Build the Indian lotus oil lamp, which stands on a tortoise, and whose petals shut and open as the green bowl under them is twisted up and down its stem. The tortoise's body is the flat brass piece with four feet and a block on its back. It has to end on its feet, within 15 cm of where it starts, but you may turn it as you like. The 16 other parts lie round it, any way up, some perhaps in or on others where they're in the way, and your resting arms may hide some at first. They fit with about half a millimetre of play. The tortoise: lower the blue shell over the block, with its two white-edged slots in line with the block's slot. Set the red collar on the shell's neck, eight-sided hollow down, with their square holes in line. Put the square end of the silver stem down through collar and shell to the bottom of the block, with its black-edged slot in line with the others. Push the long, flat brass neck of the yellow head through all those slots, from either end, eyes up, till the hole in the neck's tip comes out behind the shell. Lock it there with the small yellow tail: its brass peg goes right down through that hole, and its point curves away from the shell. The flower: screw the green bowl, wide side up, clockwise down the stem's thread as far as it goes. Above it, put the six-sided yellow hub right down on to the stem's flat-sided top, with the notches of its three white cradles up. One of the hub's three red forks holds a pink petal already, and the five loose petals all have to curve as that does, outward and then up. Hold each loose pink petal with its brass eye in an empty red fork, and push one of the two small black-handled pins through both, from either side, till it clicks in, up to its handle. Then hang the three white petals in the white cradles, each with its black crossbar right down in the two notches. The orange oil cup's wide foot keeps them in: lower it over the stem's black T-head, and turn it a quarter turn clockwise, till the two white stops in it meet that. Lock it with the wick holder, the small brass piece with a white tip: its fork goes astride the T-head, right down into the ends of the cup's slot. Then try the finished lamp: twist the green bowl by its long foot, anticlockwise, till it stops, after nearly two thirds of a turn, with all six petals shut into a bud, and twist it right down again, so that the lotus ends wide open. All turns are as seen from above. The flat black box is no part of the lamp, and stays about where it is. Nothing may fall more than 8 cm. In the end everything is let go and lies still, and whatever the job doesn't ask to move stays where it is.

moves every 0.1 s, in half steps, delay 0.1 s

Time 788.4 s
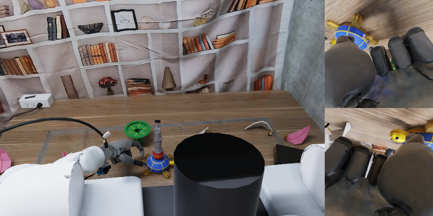C536 R520691427456576548487548413040e601644305 L483689429559581501481513597044e407627314

R510468477 L471482505
R501488492 L479494506
L485502505
L485504505
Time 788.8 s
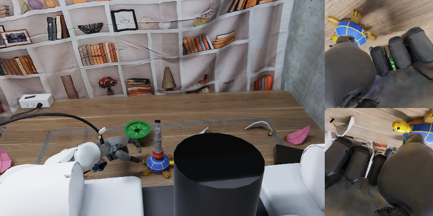C536 R521685424455575548487548413040e604642301 L480686429558581501481512597044e405625313

L485504505
L490502503
L492502503
L496500502
